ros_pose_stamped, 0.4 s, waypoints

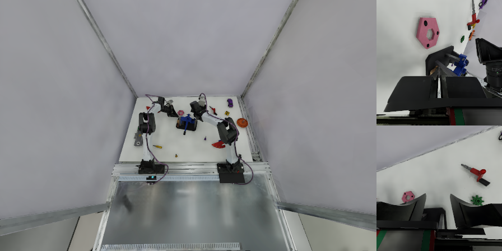R 499 -76 111, 84 -16 -52, -28 -95 -16, 67. L 472 118 55, 12 -80 -59, 1 -60 80, 0. Camera -146 2 970, 49 1 -87, -1 -100 -2
right_pose: {position: {x: 0.4987, y: -0.0761, z: 0.1111}, orientation: {x: -0.856, y: 0.162, z: -0.492, w: 0.000}}
right_gripper: {position: 0.0672}
left_pose: {position: {x: 0.4721, y: 0.1183, z: 0.0549}, orientation: {x: 0.892, y: 0.031, z: 0.052, w: 0.448}}
left_gripper: {position: 0.0000}

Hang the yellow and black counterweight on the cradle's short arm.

right_pose: {position: {x: 0.5106, y: -0.1349, z: 0.1195}, orientation: {x: -0.856, y: 0.182, z: -0.484, w: -0.007}}
right_gripper: {position: 0.0673}
left_gripper: {position: 0.0002}
